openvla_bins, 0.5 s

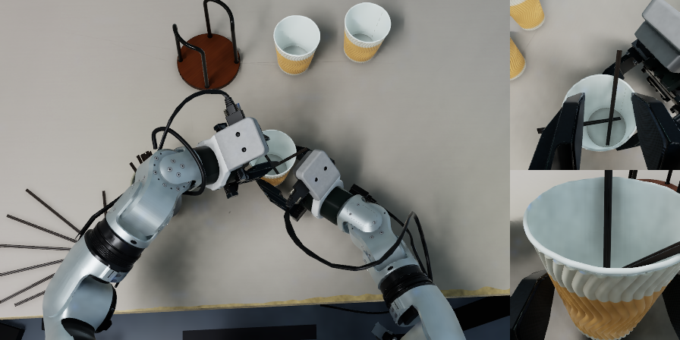R 29 -7 953, -75 -49 44, 63 -74 25, 62. L 17 -25 870, 74 -18 65, 37 91 -17, 32. Camera 939, 0 -32 -95

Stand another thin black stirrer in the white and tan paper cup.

128 128 128 128 128 128 185 80 127 107 121 102 134 99
